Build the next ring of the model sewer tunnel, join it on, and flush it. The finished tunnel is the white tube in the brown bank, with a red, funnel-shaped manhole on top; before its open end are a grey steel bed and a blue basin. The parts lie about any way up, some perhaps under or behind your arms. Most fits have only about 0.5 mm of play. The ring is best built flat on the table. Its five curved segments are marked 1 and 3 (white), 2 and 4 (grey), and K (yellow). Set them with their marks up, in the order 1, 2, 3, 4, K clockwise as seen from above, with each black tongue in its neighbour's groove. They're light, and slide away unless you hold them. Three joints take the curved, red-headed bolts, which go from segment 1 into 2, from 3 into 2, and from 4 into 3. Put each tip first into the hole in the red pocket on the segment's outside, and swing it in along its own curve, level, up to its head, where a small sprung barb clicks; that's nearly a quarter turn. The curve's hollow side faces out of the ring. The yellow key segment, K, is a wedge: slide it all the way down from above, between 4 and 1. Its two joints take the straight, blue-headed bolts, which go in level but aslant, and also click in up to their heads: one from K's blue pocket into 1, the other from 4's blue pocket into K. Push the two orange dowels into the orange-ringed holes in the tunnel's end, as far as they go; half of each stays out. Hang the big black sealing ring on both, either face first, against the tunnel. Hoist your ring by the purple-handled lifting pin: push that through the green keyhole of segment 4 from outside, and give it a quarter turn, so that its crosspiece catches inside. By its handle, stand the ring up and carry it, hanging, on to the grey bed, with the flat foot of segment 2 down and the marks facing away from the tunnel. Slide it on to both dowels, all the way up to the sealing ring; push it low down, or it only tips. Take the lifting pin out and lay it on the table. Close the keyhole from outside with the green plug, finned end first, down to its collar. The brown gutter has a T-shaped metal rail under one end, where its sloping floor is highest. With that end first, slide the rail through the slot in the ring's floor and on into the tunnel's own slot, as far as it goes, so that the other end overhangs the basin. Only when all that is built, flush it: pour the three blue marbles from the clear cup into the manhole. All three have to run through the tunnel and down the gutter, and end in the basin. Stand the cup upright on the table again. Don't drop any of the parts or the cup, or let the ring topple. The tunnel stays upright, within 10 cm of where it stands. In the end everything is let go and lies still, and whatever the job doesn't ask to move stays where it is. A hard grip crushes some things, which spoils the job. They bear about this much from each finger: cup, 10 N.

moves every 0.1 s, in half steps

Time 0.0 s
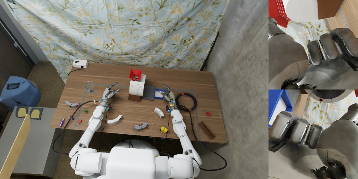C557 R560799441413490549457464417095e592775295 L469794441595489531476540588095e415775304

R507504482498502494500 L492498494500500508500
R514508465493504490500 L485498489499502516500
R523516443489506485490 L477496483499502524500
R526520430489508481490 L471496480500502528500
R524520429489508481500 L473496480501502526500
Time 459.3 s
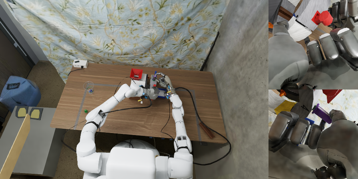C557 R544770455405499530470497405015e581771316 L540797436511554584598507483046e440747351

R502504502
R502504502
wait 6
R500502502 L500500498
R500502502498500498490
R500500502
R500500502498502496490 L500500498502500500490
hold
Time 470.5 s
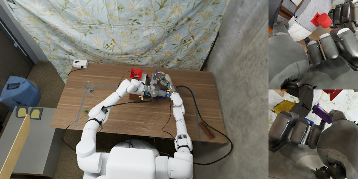C557 R545770458405503531469498405015e581770318 L541796438510560579598507482046e445741354

R500506498
R498508496
R498508496
R498510496
R498510496 L500500498
R498510496500500498490
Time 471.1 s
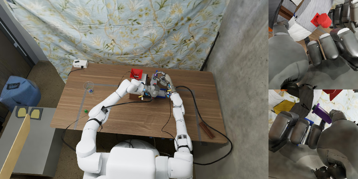C557 R545770458405503531469498405015e581770318 L541796438510560579598507482046e445741354

R496510494 L500500496
R496510494500498498490 L500502496
R496510494 L500502496502500500490
R494512496498498496490 L498502496
R494512496 L498502496504500498490
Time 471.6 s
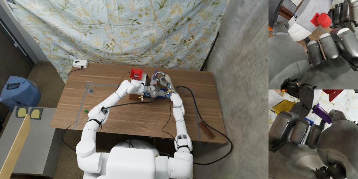C557 R545770457405503530470499405015e581770318 L541796438510559580598507483046e444742354

R494510494498498496490 L500500496
R496512494 L500502494
R496510494498496496490 L500500496502502498490
R496512494 L500502496
R496512496 L500502496502500498490
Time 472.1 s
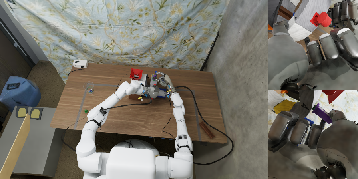C557 R544770456404505529471499404015e582770318 L541796437511557581598506482046e443743353

R496510496 L498502496
R498510496 L498502496
R498510496
R500510498
R500510498
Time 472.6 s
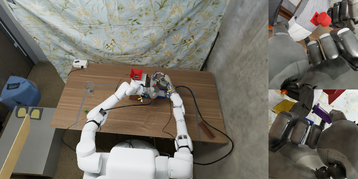C557 R544771456404505528471499404015e582770317 L540796437511557581598506482046e442744352

R500508498
R500508498
R500506498
R500506500
R500504500
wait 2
R500502500498500498519
R500502500498500498519
R500502500500500500515
hold
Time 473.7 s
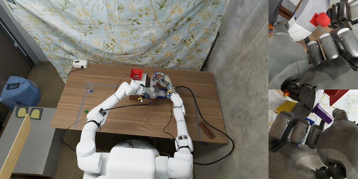C557 R544772456404507528472498404027e582770317 L541796436512557581598505482046e442744352

hold
R498494500
R498494500
L500500502502500500515
L500500502502500500515
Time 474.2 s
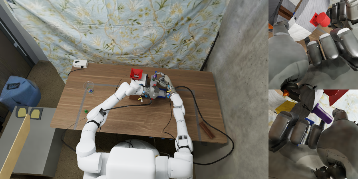C557 R544772456404506528472498404027e582770317 L541796436512557581598505482048e442745352

L500500500502500500515
hold
hold
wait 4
L500498496
L500494492
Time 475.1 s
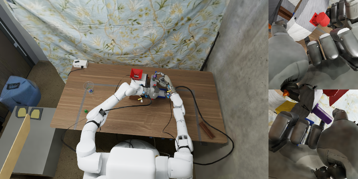C557 R544772456404506528472498404027e582770317 L541796436512556582598506482053e441745352

R506500498 L499490484
R512498497 L497484480
R526498493 L496476468
R539498490 L494468458
R551502487500500496500 L475472453500498500500
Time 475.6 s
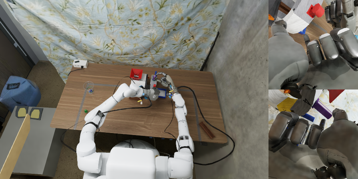C557 R548770454404506528472498404027e584769316 L539791429511556582598506482053e437748349

R557504485500498492500 L457480456502496500500
R546516491499498484507 L438500467504492500500
R534528498499496478507 L431512476504490500500e432522466
R522530501499494476500 L427518478504490502500e428514466
R518530505499494474506 L423518484506490504496
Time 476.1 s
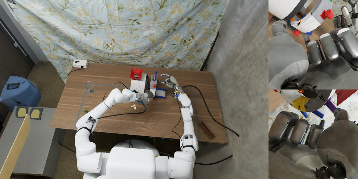C557 R556776453405520524475501403034e590766318 L524791422505553585599508490053e423754342

R516532505499496474506 L427518480504490502500
R514534503499494474500 L427518480504490502500
R510522501499496482500 L453512487502494500500
R508522504499496482500 L455512485502494500500
R506532502499496478500 L443510485504492500500e448498465
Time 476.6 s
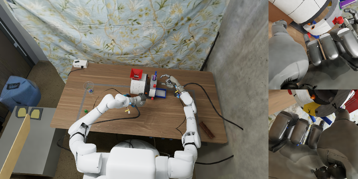C557 R558783454410538520480504402038e592762321 L510794419498550587600508497053e412757333

R508538502497496474500 L425518482504488502500e437494455
R508524502499496484500 L449514489502492504500
R506526502499496484500 L453514485502494502496
R502538500497496478500 L443510485504492500500
R500542500497496474500 L425518482504490502500
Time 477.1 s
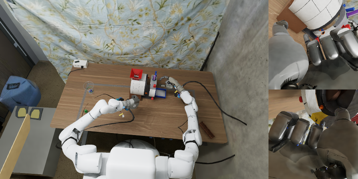C557 R559791454417553517484506401038e593759324 L495797416491547588599510505049e401755324

R504526500497498482500 L451514487502494502500
R502526500499496482500 L451514487502494502500
R500536498499494478500 L441512485504492502500
R500544498497494474500 L425518482504488504500
R502526500497498484500 L451514485502492502500
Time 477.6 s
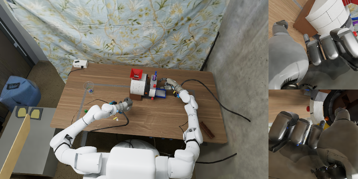C557 R559799454427567513488506401038e594757326 L481800413484544589599511512049e391753313

R502526500497498484500 L453514485502494500495
R500538500497496478500 L441514485504492500495
R498546498497494474500 L423520482504490504500
R500526500499496482500 L451516483500494504500
R502528500497498484500 L451516483502494502500
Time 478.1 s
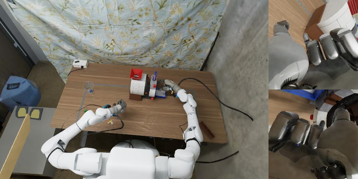C557 R558807454438578509492505400038e594755327 L468803410478540589598511519044e384747303

R502536500497496480500 L441512485504490500500
R498542498497494476500 L423522480502488504500
R500526500497498484500 L451518483500494502500
R496522500499498488500 L453516483502494502500
R494528498499496488500 L439514483504492502500
